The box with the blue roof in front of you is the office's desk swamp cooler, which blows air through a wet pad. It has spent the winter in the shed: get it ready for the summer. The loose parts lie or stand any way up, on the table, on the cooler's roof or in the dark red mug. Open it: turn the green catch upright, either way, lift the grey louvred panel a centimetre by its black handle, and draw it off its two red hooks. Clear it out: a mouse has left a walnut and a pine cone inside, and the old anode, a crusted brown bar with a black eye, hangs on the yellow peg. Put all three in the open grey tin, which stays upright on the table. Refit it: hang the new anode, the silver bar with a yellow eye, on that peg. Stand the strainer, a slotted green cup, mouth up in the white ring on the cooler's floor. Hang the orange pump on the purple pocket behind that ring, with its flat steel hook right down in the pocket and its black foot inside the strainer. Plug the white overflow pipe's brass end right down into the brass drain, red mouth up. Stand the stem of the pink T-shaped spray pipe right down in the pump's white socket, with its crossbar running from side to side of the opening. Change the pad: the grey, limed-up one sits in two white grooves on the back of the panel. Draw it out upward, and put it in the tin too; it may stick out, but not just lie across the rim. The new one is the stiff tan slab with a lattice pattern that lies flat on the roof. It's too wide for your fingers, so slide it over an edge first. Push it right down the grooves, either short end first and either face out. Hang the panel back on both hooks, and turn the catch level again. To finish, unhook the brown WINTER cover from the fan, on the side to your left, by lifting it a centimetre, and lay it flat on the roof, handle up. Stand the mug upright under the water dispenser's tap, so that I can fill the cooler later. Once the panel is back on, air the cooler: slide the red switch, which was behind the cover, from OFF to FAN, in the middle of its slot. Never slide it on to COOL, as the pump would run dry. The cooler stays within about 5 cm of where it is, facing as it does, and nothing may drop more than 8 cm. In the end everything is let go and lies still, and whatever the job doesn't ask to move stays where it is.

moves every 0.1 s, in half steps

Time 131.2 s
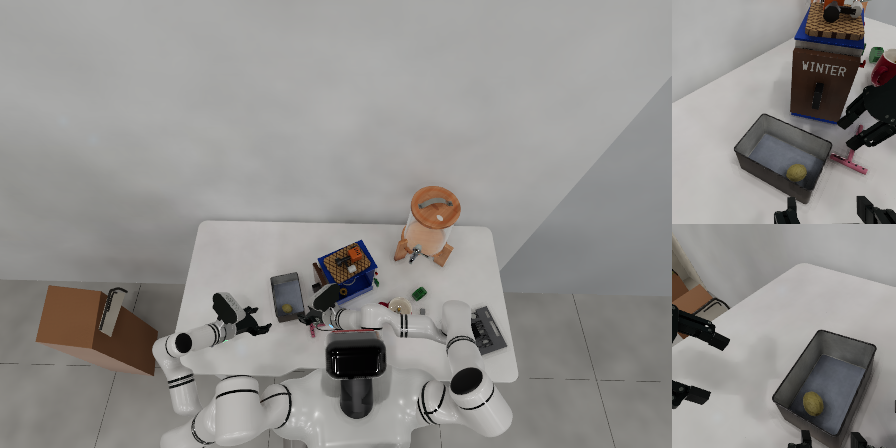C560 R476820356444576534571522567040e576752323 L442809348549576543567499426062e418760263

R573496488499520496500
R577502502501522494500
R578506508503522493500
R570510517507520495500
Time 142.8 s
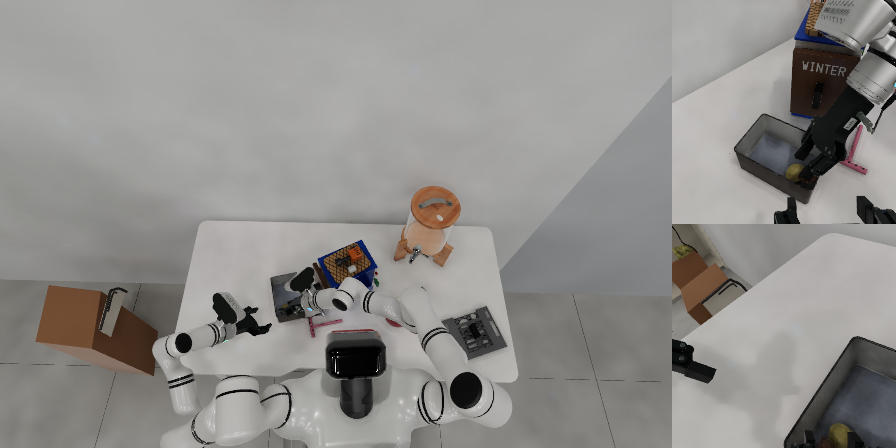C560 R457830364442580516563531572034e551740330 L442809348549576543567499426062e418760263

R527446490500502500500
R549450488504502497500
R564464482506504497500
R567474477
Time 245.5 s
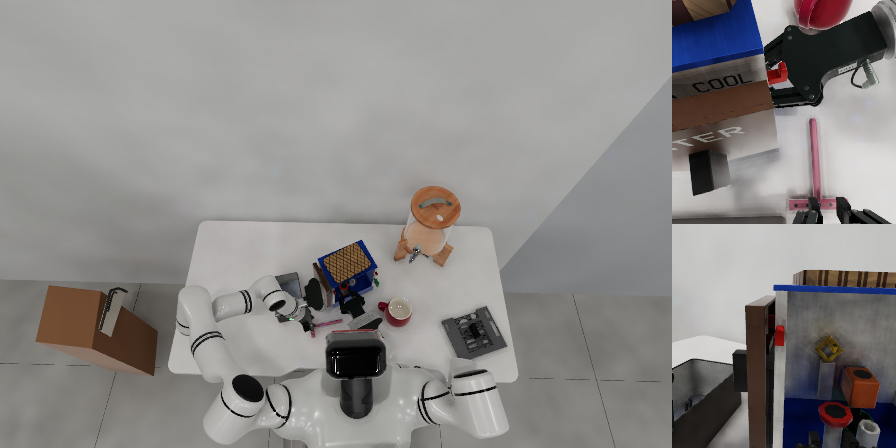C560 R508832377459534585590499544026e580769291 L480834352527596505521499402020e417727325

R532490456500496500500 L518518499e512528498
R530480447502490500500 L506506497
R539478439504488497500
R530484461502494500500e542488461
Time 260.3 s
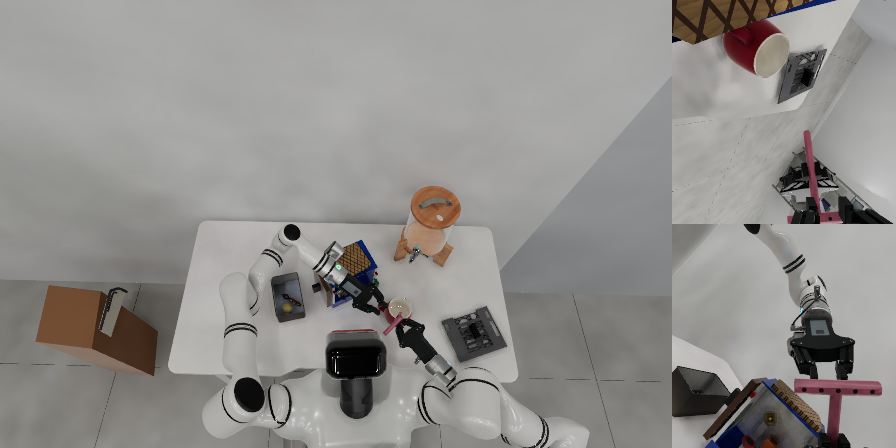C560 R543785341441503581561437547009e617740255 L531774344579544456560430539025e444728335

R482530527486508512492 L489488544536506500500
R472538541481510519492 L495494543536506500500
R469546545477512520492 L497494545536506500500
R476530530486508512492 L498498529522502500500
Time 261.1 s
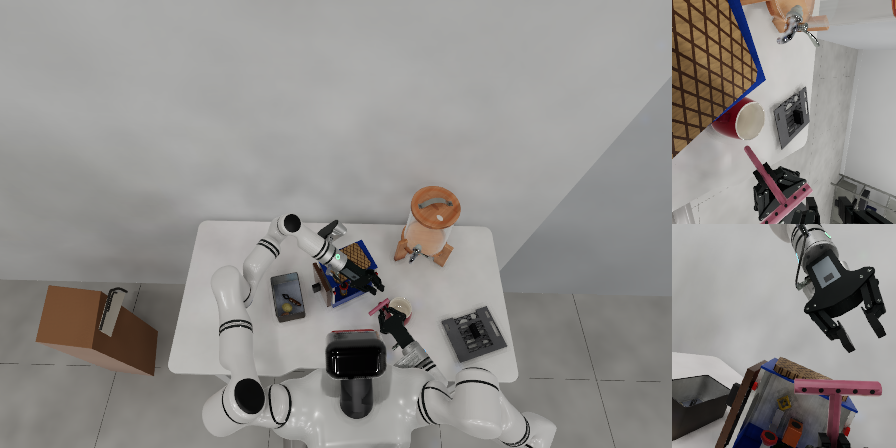C560 R533800355450512586578464551009e606754259 L530774357575559471563422503025e441721337

R472542541480512517492 L497506535529508503500
R477528532484508513492 L498502529523506502500
R476528530484508515492 L497506529523504502500
R474538541481510519492 L498508537529508503500
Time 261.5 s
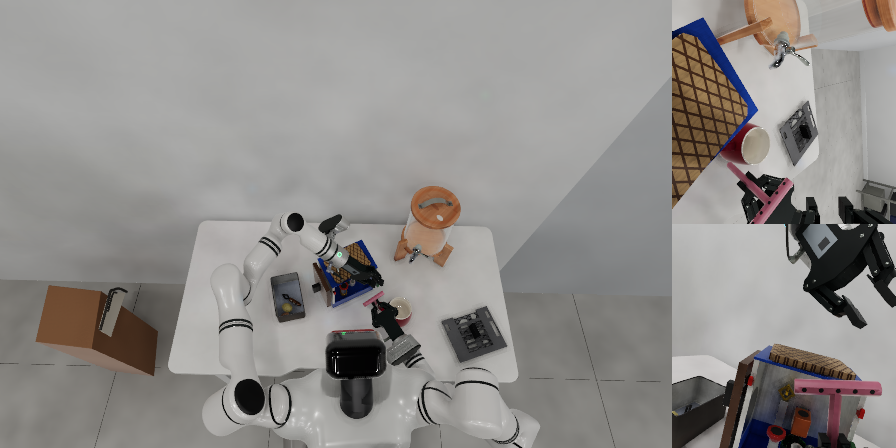C560 R529807362455519587585480549009e600760262 L530775363573565478564424485025e441719337

R475530532484508515492 L497506529523506502500
R477528534486508512492 L498506529521506503500
R472538543480510517492 L497510535527508504500
R473530535484508515492 L499508531521506505500
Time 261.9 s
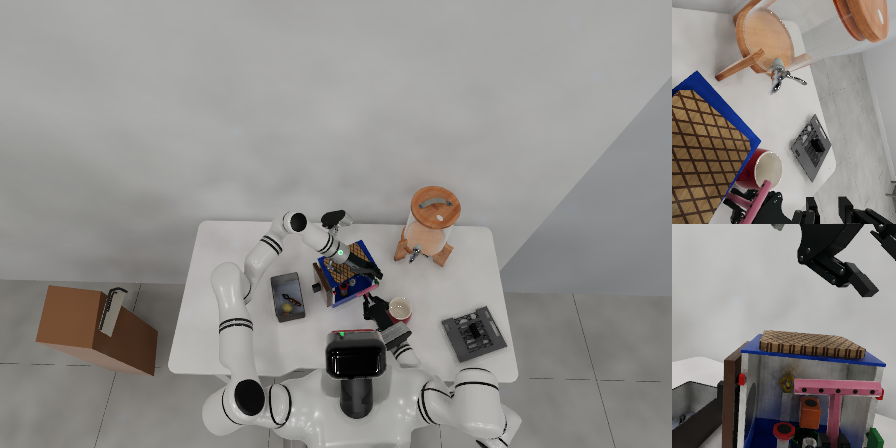C560 R524814369458525587589495545009e592765266 L529776369570570486564429470025e442717338

R472514543491504507492 L498508527519506505500
R471510557495502505492 L497510529523508504500
R468504564497502505492 L498512529523508506500
R466502564 L497512535526510508500
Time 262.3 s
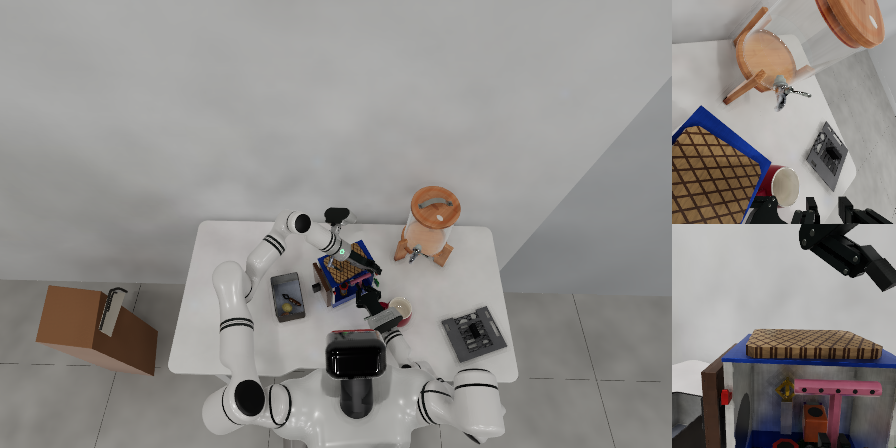C560 R518816380459527587590499543009e585769273 L529779375567574493564438455025e443716338

R464498565 L498514541530512509500
R475496545 L498510529521508505500
R489496518 L498512529521510507500
L498518539528512510500
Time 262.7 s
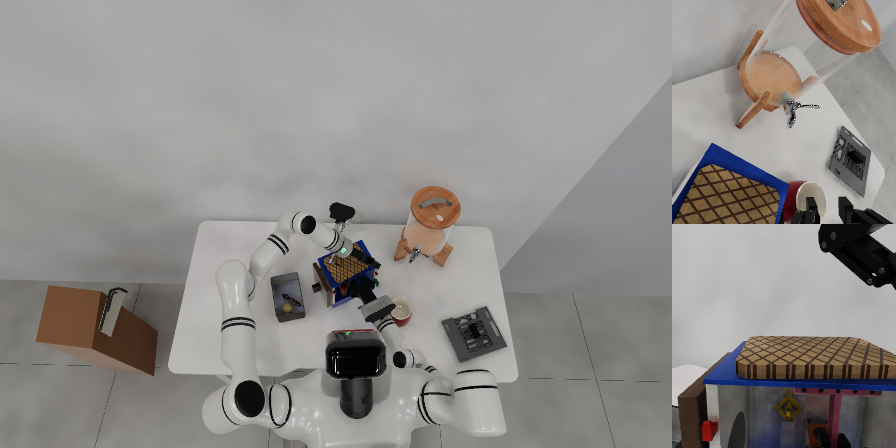C560 R514816387459527587590499543009e581770279 L529781382562578502563451440025e445715338

L499520545532514513500
Re510498513 L499520543532516513500
Re512496514 L499520543531516515500
L498520541529514514500
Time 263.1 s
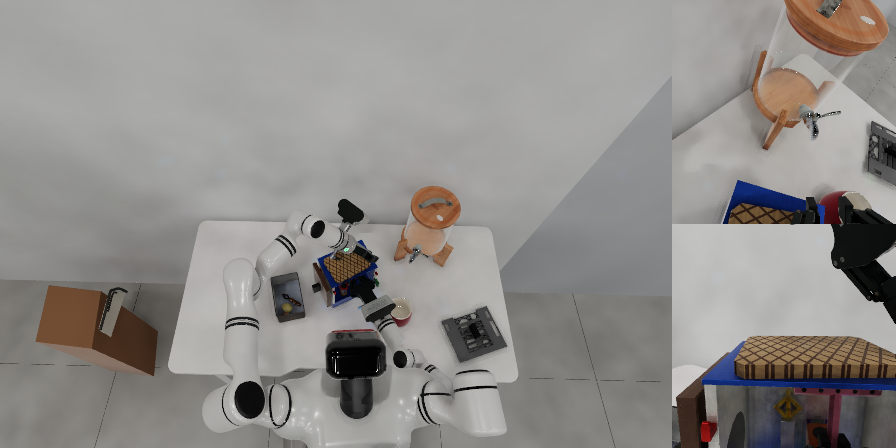C560 R514816388459527587590500543009e582770280 L528786390555582513559473424025e448715339

L500512524518510509500e512510500
L499510520513508508500
L497514521516510510500
L498512523516508510500
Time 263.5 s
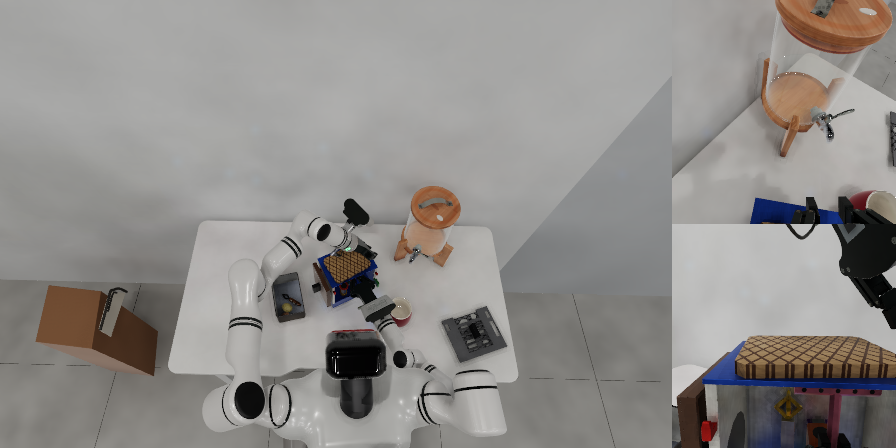C560 R514816387459527587590500543009e582770280 L528788395551584520555486418025e451716339

Re513496516 L499508518513506506500
Re513496518 L501506516511506506500
L498508514509506507500
L498506514509506507500
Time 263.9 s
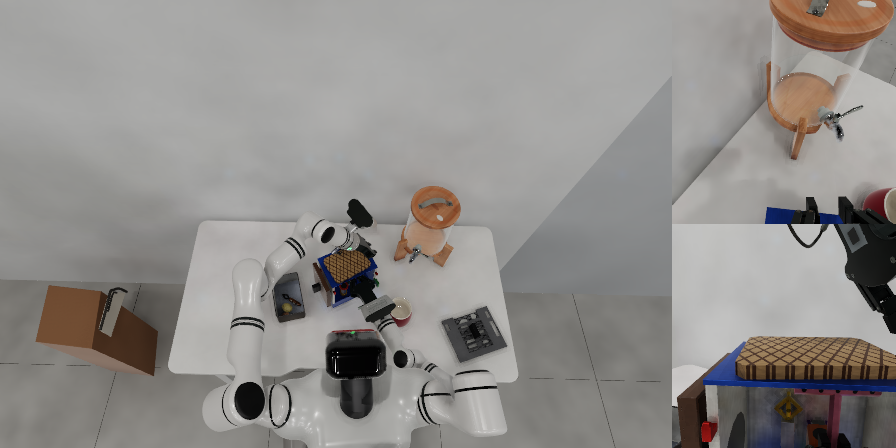C560 R514816388458526587590499543009e583769282 L527789398548585524552494415025e452716339

L498506514509506507500
L500506512507504505500
L499504506
Re508498511
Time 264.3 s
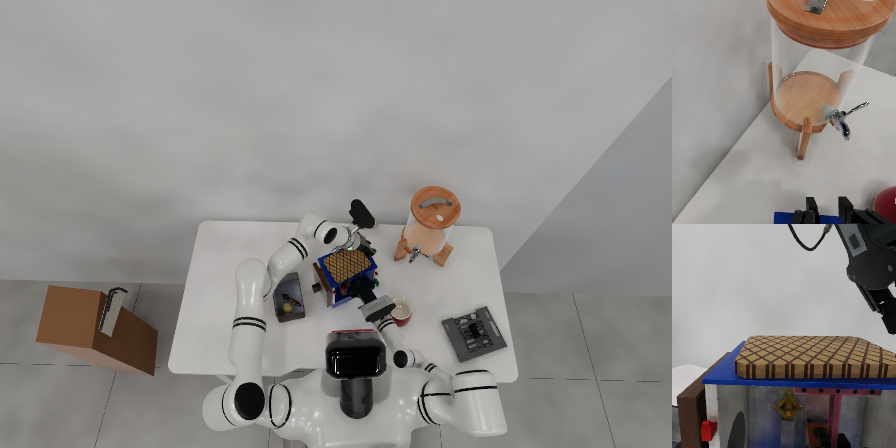C560 R514816387459527587590500543009e584769282 L527790400546585526550499414025e454716339

Re506498511
hold
hold
hold
hold
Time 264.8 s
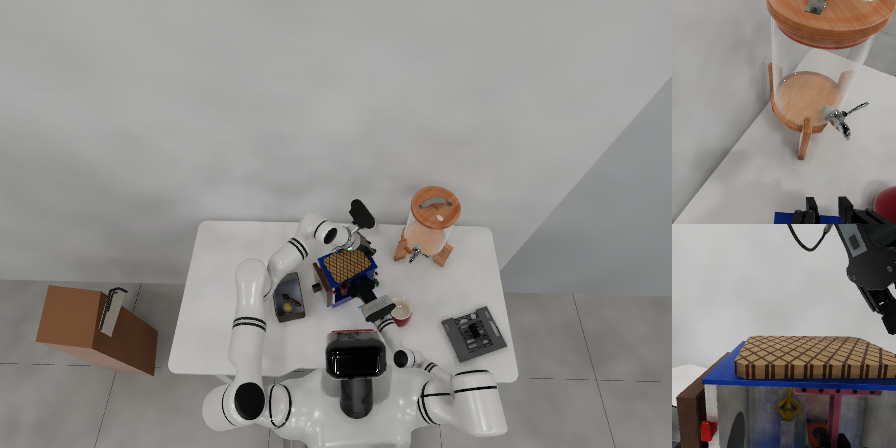C560 R514816387459527587590500543009e584769283 L527790400546585526550499414025e454716339

hold
hold
hold
R498502500502500502492
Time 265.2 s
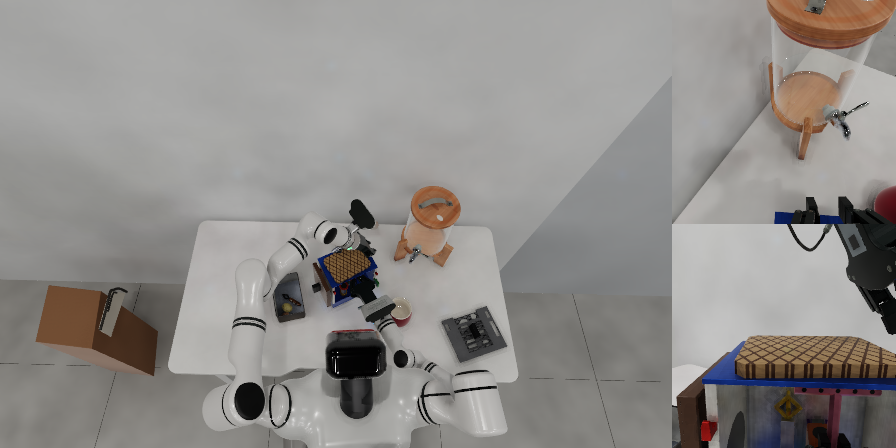C560 R514816388459526587590500543009e584769284 L527790400546585526550499414025e454716339

R496504503
R494508503504498501492
R494508503
R496510501
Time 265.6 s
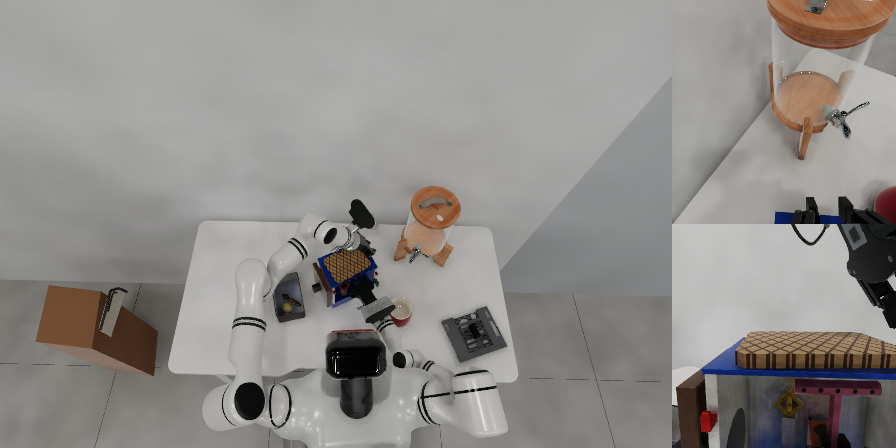C560 R514818388458525587590500543009e584769287 L527790400546585526550499414025e454716339

R498512500
R498512500e498496523
R498516498e498496525
R500518500
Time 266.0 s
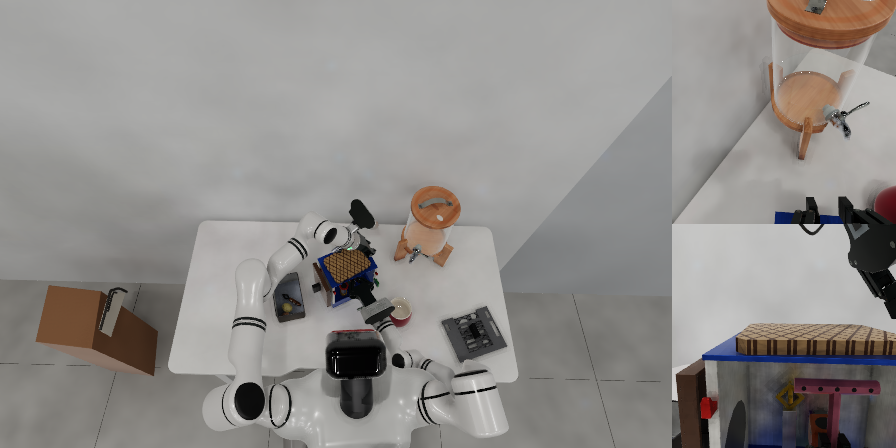C560 R514820388458524587590500543009e584768290 L527790400546585526550499414025e454716339

R500512500
R498506500
hold
hold
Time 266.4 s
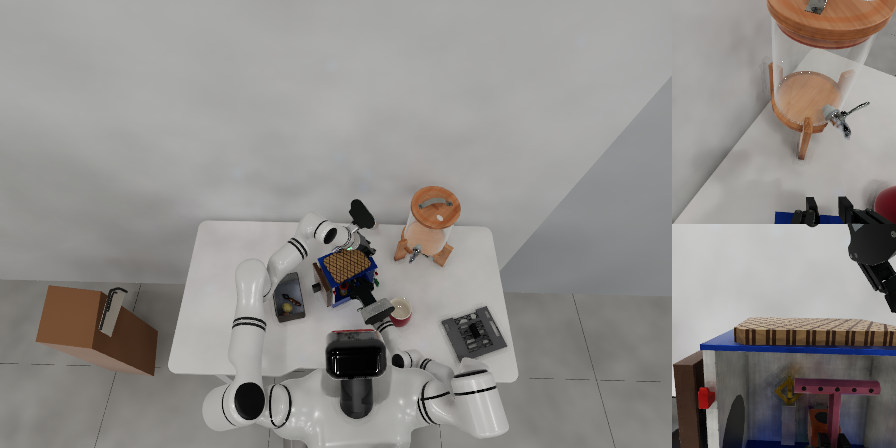C560 R514822388458524587590500543009e583768291 L527790400546585526550499414025e454716339

hold
hold
R498498498502500502514
R498498498502500500511
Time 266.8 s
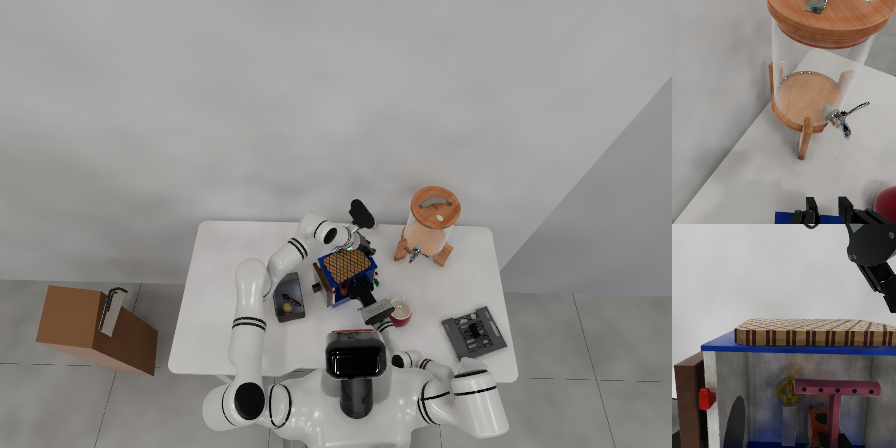C560 R514822388458524588590500543015e583768292 L527790400546585526550499414025e454716339

R498500500500500500508
hold
hold
hold
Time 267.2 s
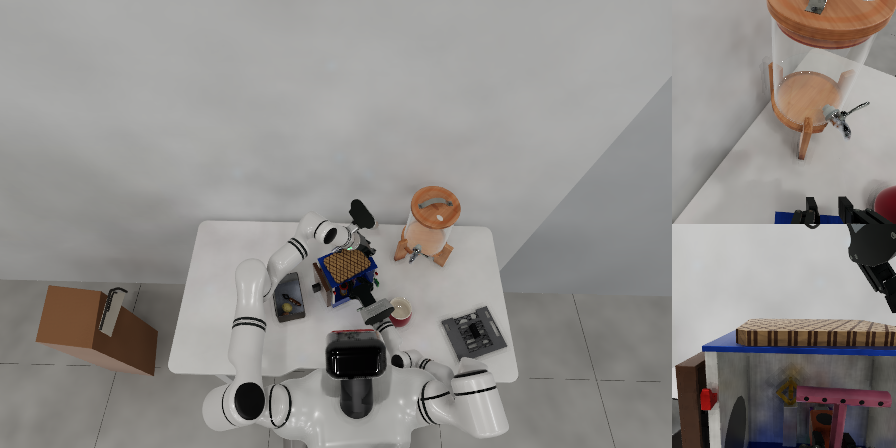C560 R514822388458524587590500543019e583768291 L527790400546585526550499414025e454716339

hold
hold
R514498473
R526498445
R525504455
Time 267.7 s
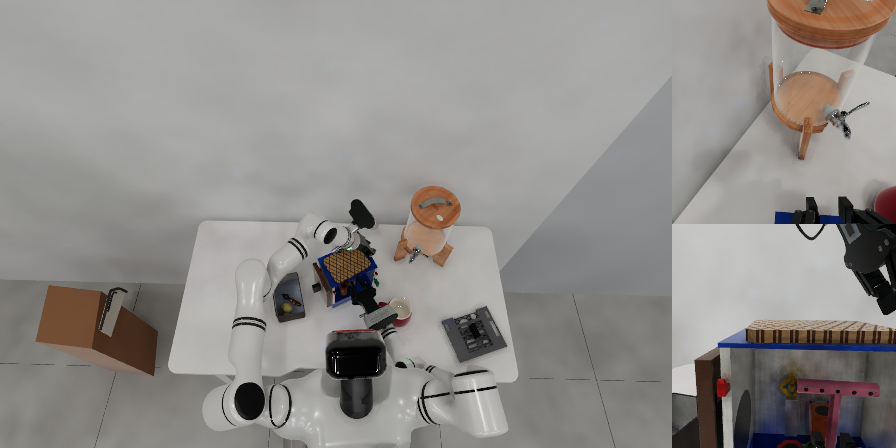C560 R516821382458524587590500544019e586768287 L527790400546585526550499414025e454716339

R528504457
R532496446498498500500
R540500433
R528502459
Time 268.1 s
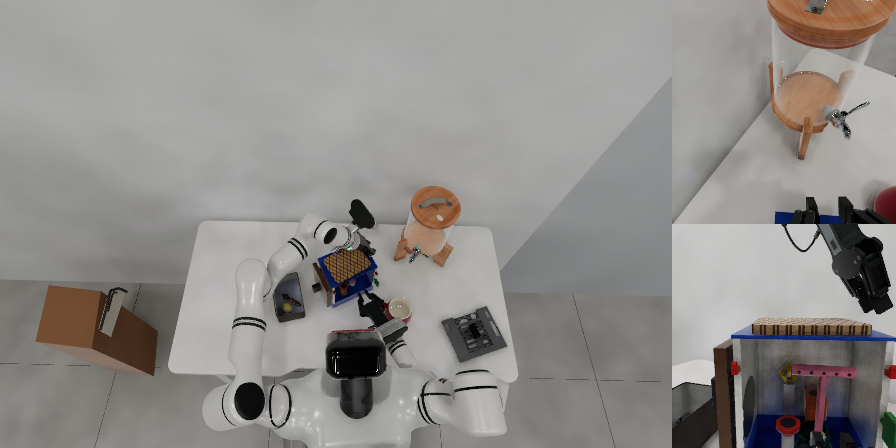C560 R522821372457524587590501544019e594765281 L527790400546585526550499414025e454716339

R531496467492490503500
R545482463489482506500
R558486460488480502500
R554484459484478503500
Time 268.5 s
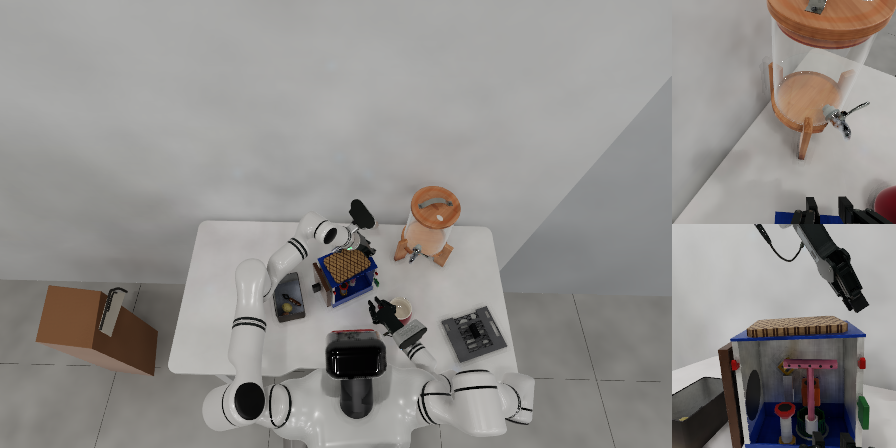C560 R531818365446529579584510553019e608756282 L527790400546585526550499414025e454716339

R556482459482478503500e579422516
R551484466486482500500e560430511
R552486467483480493500
R550484468476478492500
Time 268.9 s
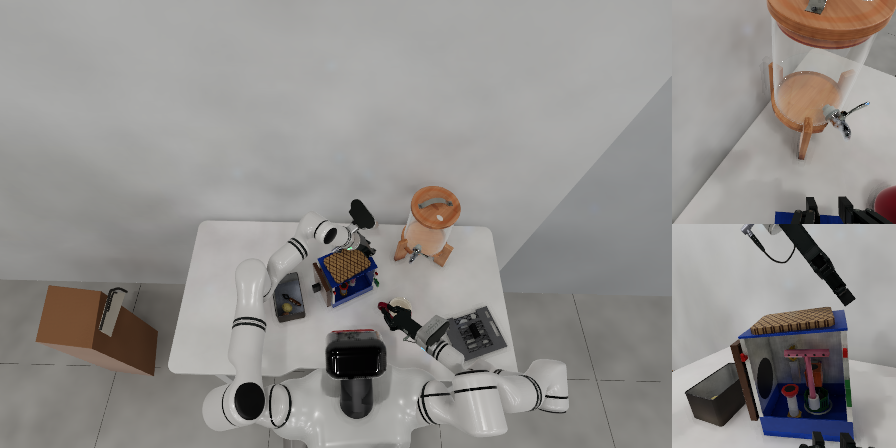C560 R541815357436539566576519562019e621740286 L527790400546585526550499414025e454716339

R536488484487486492500e533436515
R526494486484490486500e525442504
R531496481473490482500
R533494491470494478500
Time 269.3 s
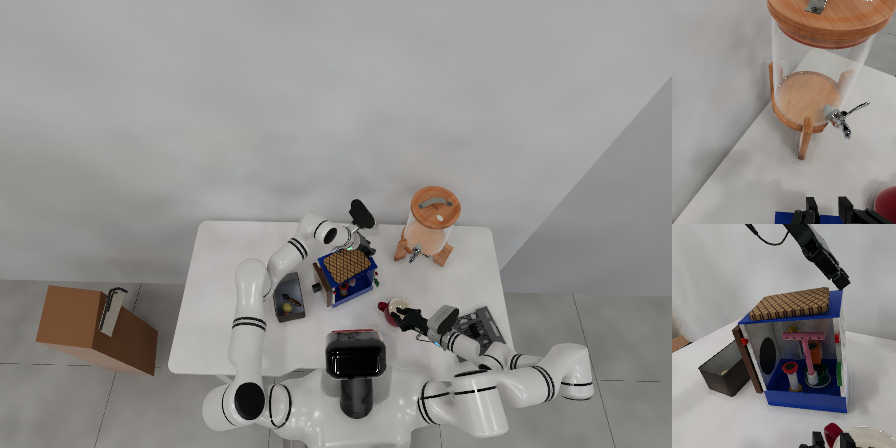C560 R547814354436555554574522564019e627727290 L527790400546585526550499414025e454716339

R522500497472498474500
R507506495472506476500e505516453
R503512495474510476500
R503520491478514479500
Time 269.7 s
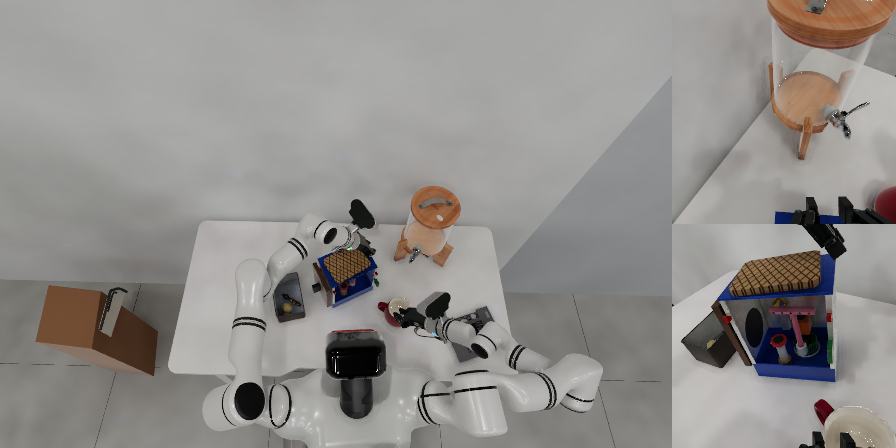C560 R549815354450575544580521557019e627729285 L527790400546585526550499414025e454716339

R499518496485516484500
R493516497488512486500
R494510499493508491500
R492506501495506493500
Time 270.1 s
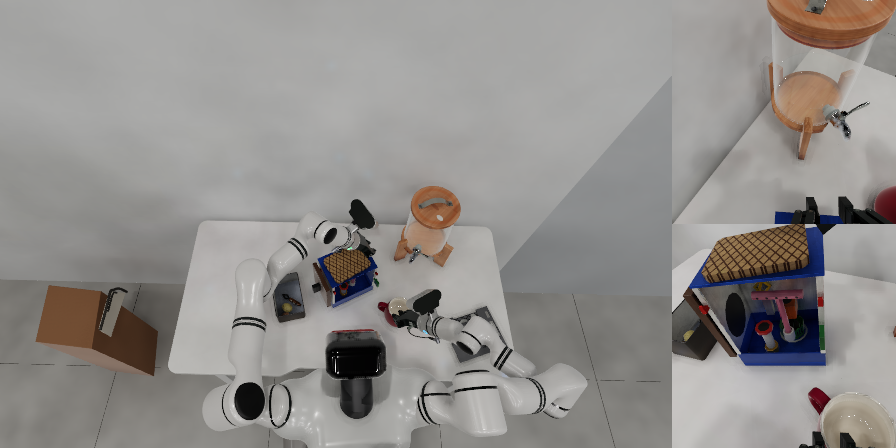C560 R549819353460582541586518547019e622741283 L527790400546585526550499414025e454716339

R493510497493510491500
R490510500492510489500
R492506499495504493500
R494500501
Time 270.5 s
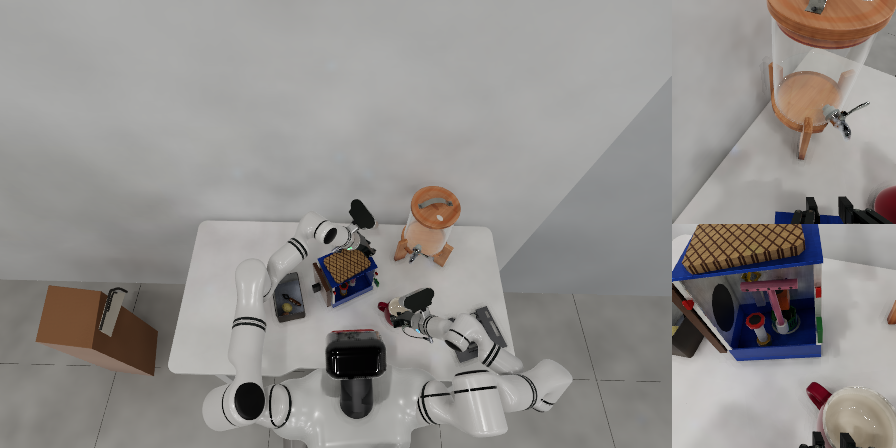C560 R547820353467586539589515542019e618746287 L527790400546585526550499414025e454716339

hold
hold
hold
hold
R495512507500500500512
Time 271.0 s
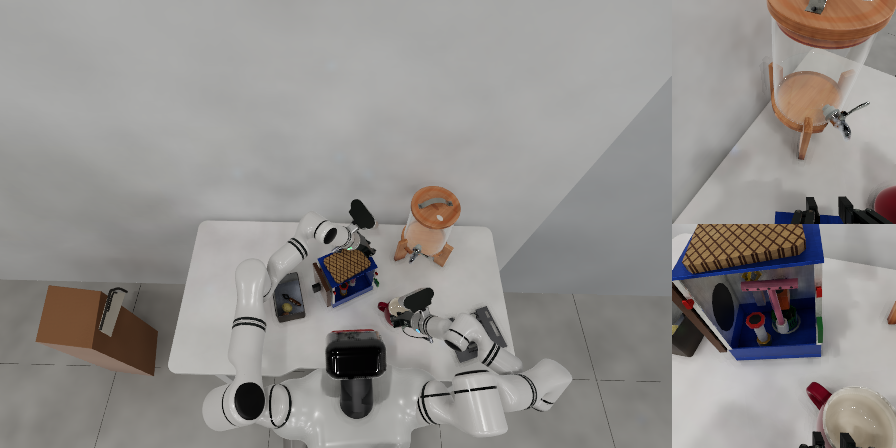C560 R547821353467586539589515542021e617746287 L527790400546585526550499414025e454716339

R490522512500498502512
R490526512500498502507
R493520507
R493516507
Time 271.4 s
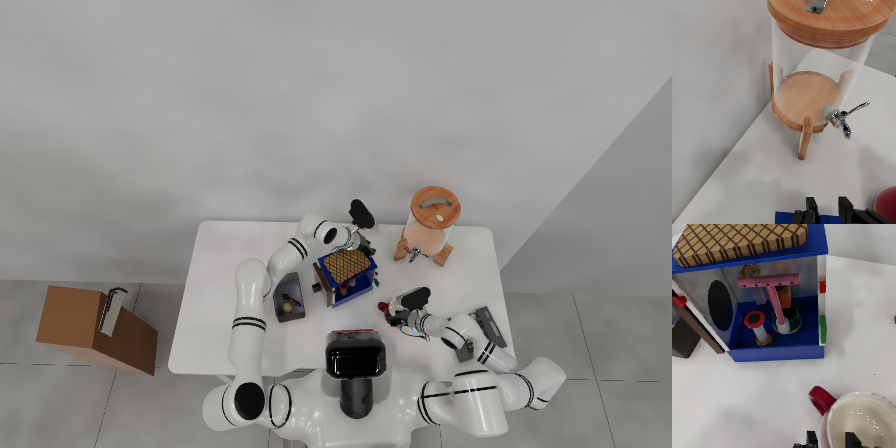C560 R546825355466586539589516543030e616748288 L527790400546585526550499414025e454716339

R495514507
R495514505
R495514505
R495514505
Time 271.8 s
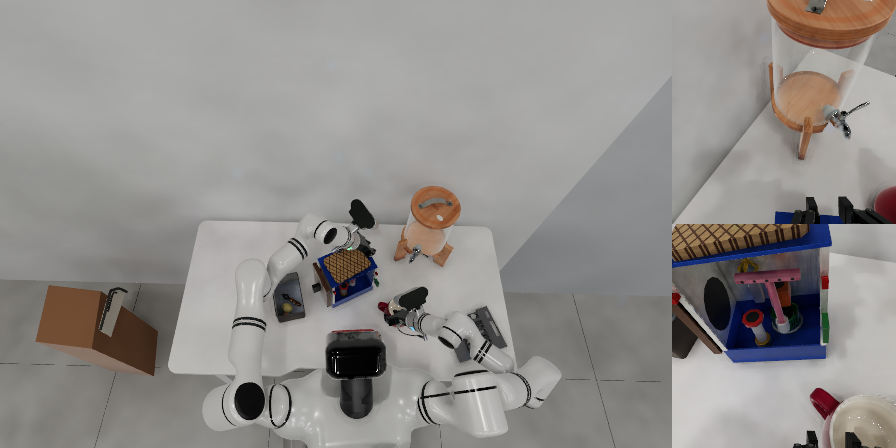C560 R544827356466586539589516543030e614750289 L527790400546585526550499414025e454716339

R497510505
R498506502
hold
hold
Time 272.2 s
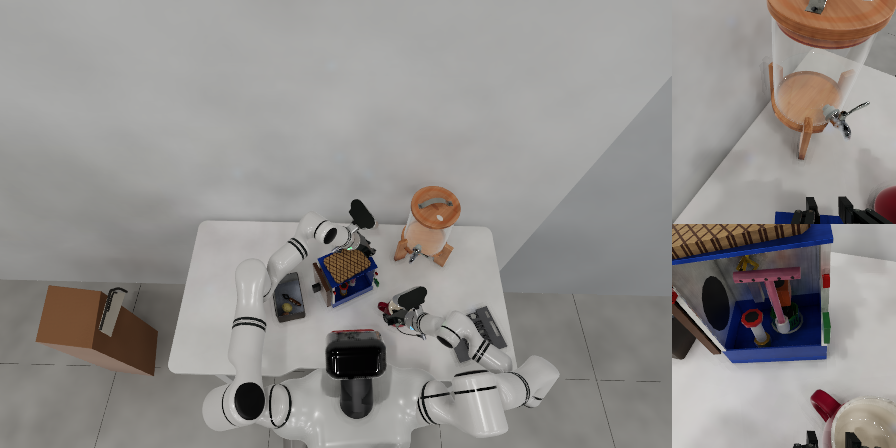C560 R544828357466586539589516543030e613750289 L527790400546585526550499414025e454716339

hold
R500502500500500500470
R500500500500500500471
R500500500500500500483
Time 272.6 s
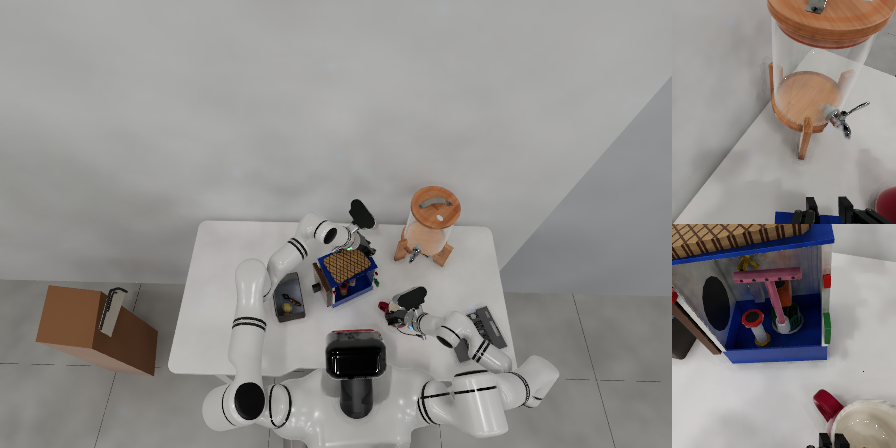C560 R544828357466585539589516543007e613750289 L527790400546585526550499414025e454716339

R502500498500500498494
R502500500500500500494
R500500500500500500494
hold
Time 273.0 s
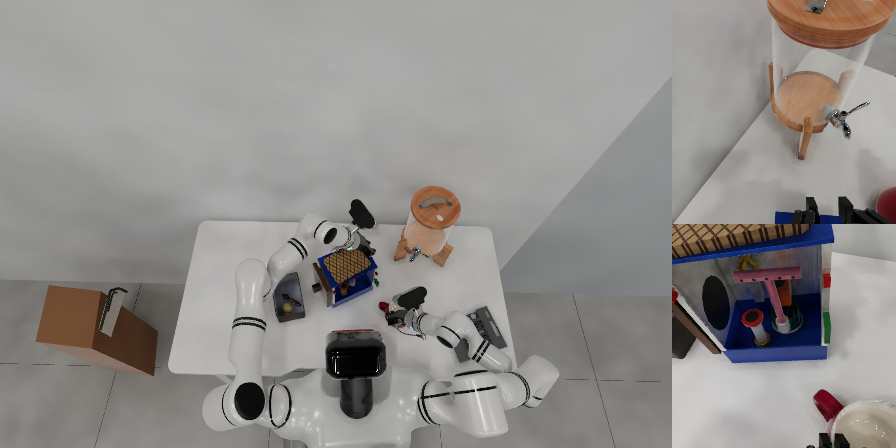C560 R544828357466586539589516543007e613750290 L527790400546585526550499414025e454716339

hold
hold
hold
R507490519
R512480539500498500494
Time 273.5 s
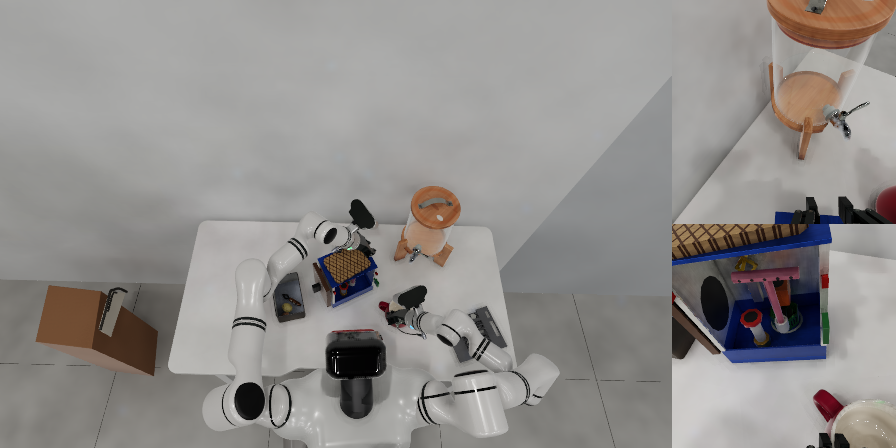C560 R545828358466586538589516543007e614749291 L527790400546585526550499414025e454716339

R518482564
R516488576504496501494
R508492553
R511490555
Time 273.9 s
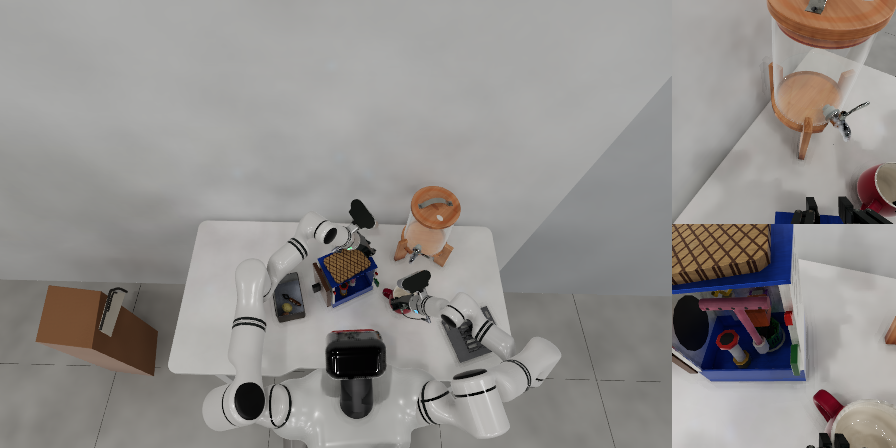C560 R548827369466586538588516545007e615744300 L527790400546585526550499414025e454716339

R512494563
R513492555
R509490555504498501494
R510494561
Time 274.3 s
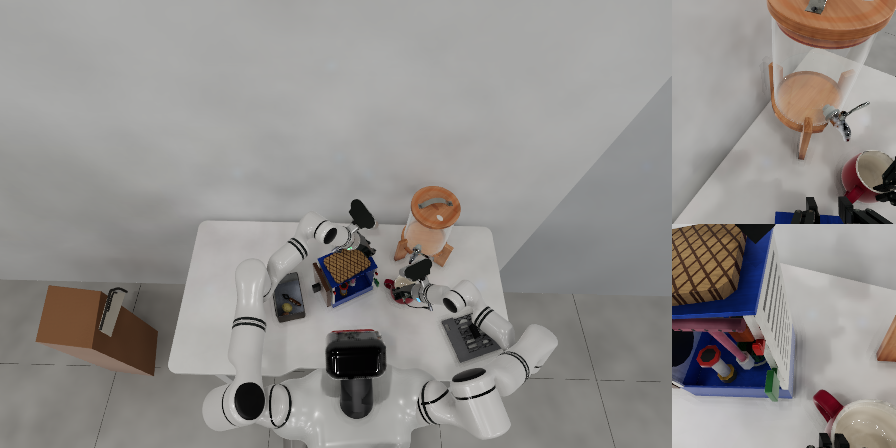C560 R551827379465586537587515546007e613742307 L527790400546585526550499414025e454716339

R513492555
R505490546
R505492544
R505492546504500501494
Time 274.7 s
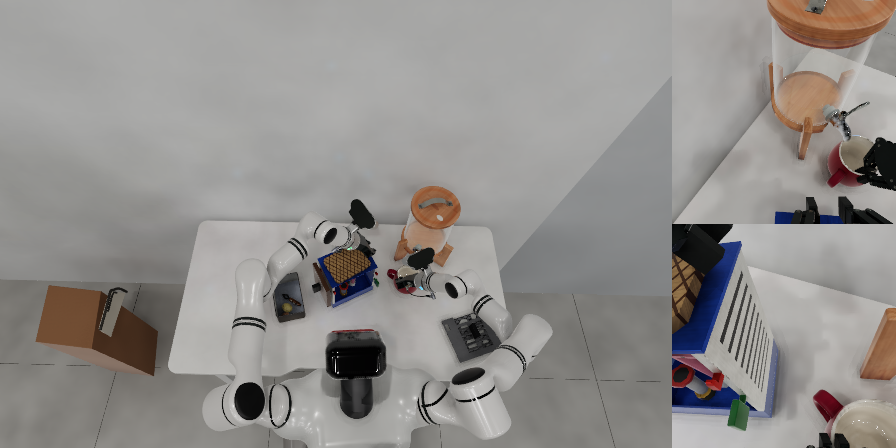C560 R554827387465586538587515546007e611740312 L527790400546585526550499414025e454716339

R502492536
R500492528
R500496524
R499500518
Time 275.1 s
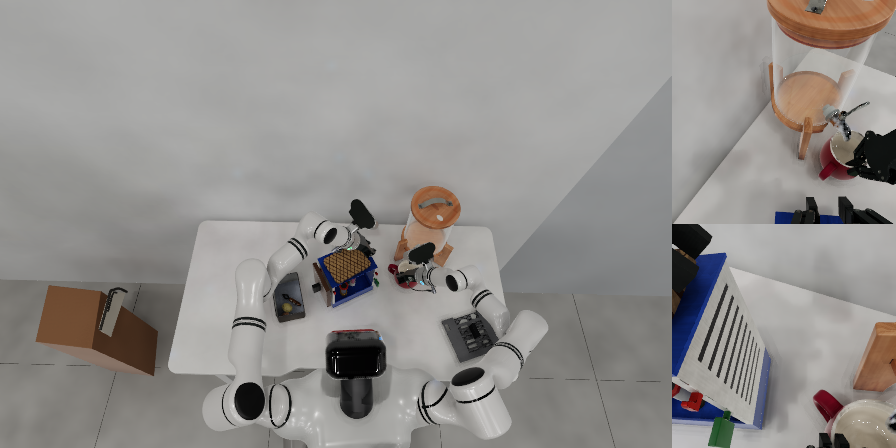C560 R555827392465586538587515547007e609740314 L527790400546585526550499414025e454716339

R499502516
R499502520
R499502520502498502494
R499500516
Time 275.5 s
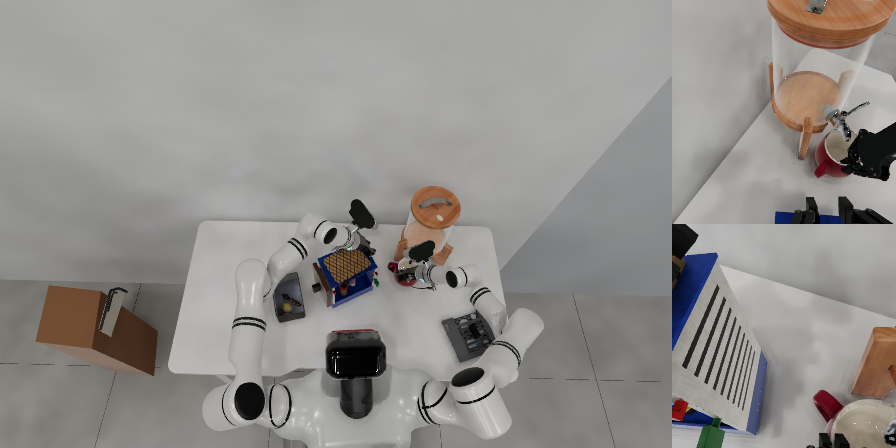C560 R555828394464585538587515548007e607740316 L527790400546585526550499414025e454716339

R500500510
R499500504
hold
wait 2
R500500502500500500520 L500500502
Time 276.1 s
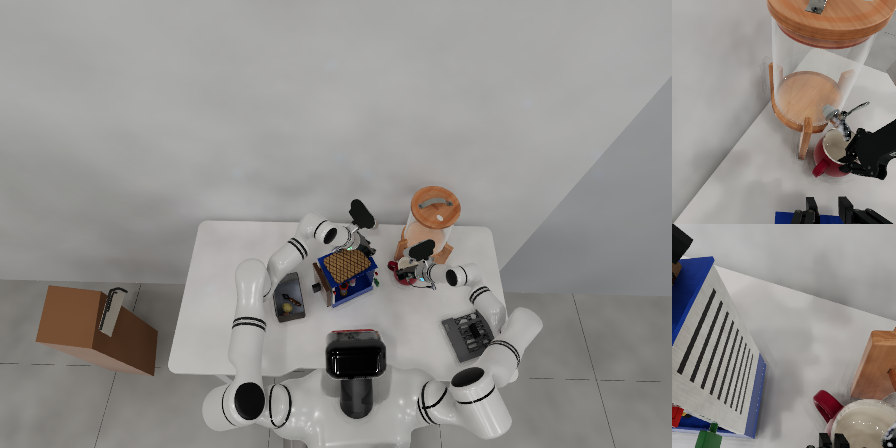C560 R555828395464585539587515548009e607741316 L527790400546585526550499414025e454716339

R500500502500500500520 L498500502502500498500
R500500500500500500516
hold
R512474488
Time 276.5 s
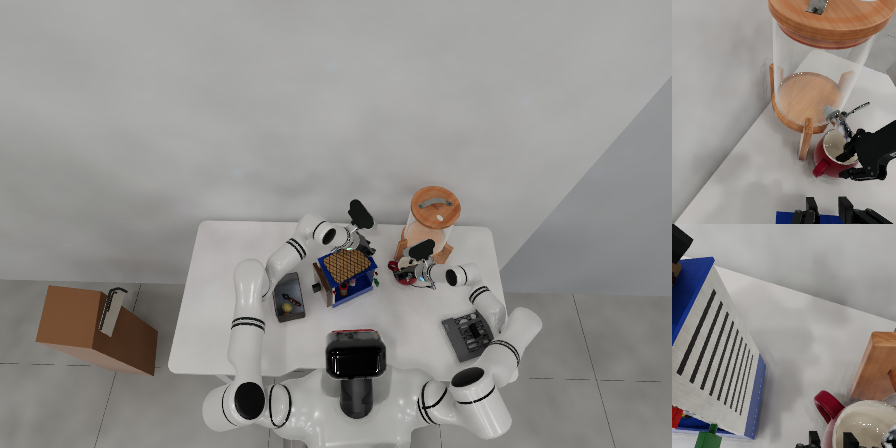C560 R555827395464585538587515548026e607740316 L527790400547584526550499414025e453716339

R525450476
R525460482
R536478474493502495500
R548482460484504490500
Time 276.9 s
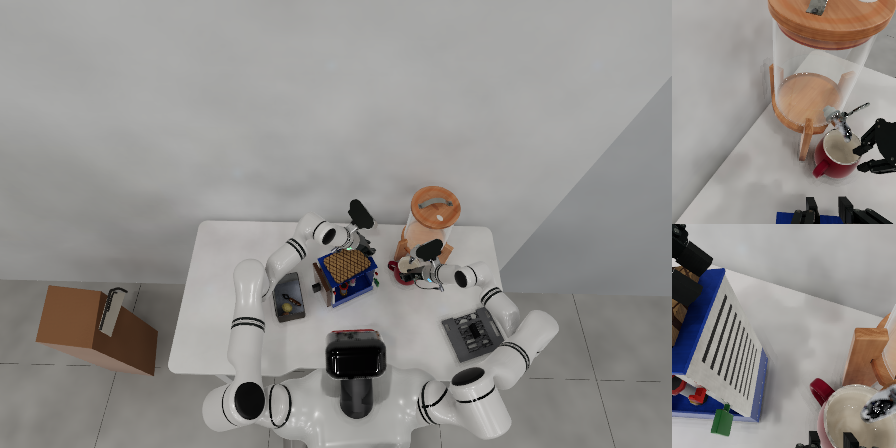C560 R561821389466587536587515546026e613735313 L527790400547584526550499414025e453716339

R558480458484504488500
R556488459484502488500
R558496454480502489500
R561498454478504487500
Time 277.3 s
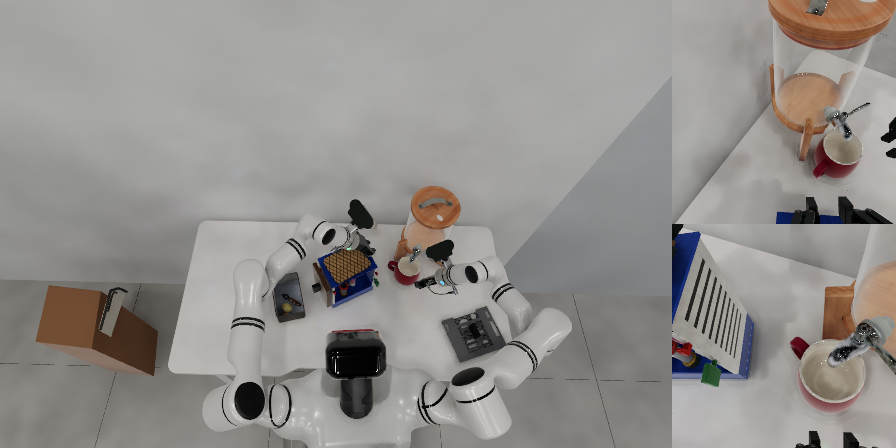C560 R572819380474593524589514542026e617728313 L527790400547584526550499414025e453716339

R539498476489502492500
R539498476489502492500
R549502462482504489500
R564502457479504485500
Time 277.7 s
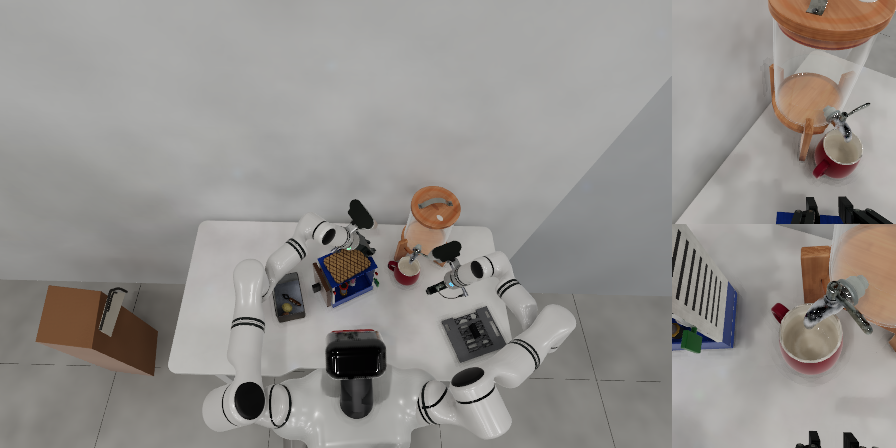C560 R581819373481597514591512539026e618724313 L527790400547584526550499414025e453716339

R537500476489502492500
R537500476489502494500
R549502464482502491500
R566504457479504485500
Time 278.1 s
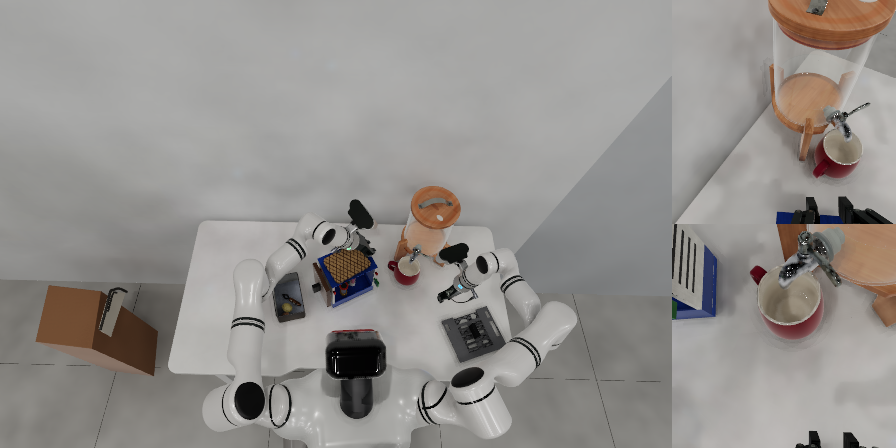C560 R591820366488599503593510536026e618722315 L527790400547584526550499414025e453716339

R537502476489504492500
R537504476489502492500
R549506466484502488500
R562508456480504487500
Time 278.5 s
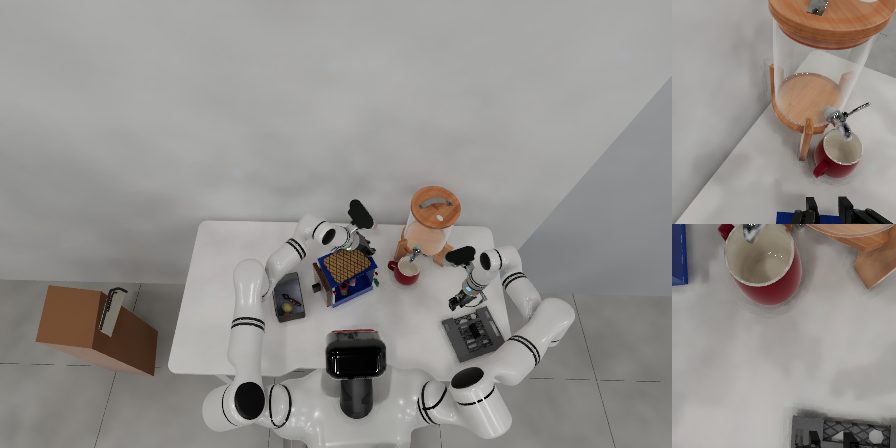C560 R600821360496600493594507534026e617721316 L527790400547584526550499414025e453716339

R534506474487502492500
R534508474487504492500
R542510471486502490500
R549510466484504488500
